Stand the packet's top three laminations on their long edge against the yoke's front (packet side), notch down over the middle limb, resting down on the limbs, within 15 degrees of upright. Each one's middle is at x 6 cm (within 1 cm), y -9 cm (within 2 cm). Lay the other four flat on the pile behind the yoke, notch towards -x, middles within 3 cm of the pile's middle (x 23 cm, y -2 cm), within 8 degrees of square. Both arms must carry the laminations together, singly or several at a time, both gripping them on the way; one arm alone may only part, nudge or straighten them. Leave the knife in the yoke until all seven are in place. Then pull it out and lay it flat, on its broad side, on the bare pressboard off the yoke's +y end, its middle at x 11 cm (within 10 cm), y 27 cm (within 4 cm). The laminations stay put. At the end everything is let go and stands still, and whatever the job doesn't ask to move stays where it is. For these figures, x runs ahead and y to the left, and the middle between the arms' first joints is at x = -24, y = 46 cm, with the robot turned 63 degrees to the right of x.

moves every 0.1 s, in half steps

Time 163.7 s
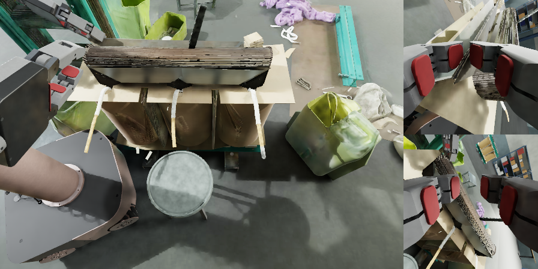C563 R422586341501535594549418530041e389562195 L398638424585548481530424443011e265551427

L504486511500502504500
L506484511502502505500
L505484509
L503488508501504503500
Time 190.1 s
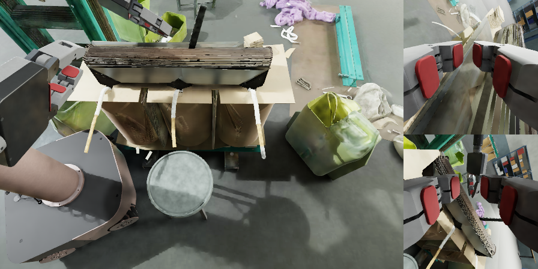C563 R422586341501535594549418530041e389562195 L462636428584552486531431435023e329546426

hold
hold
hold
hold
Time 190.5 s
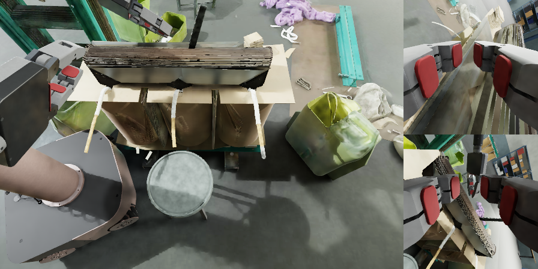C563 R422586341501535594549418530041e389562195 L462636428584552486531431435025e329546426

hold
hold
hold
hold
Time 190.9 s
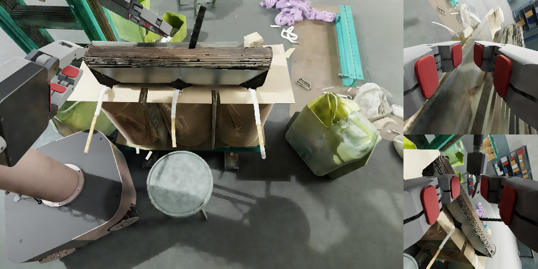C563 R422586341501535594549418530041e389562195 L462636428584552486531431435026e329546426

hold
hold
hold
hold
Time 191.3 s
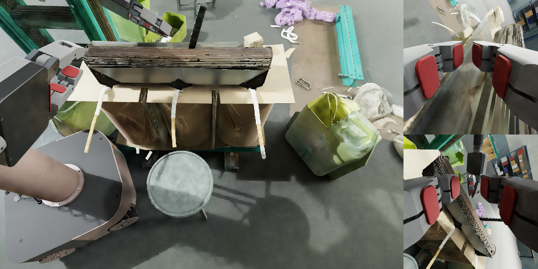C563 R422586341501535594549418530041e389562195 L462636428584552486531431435023e329546426

hold
hold
hold
hold
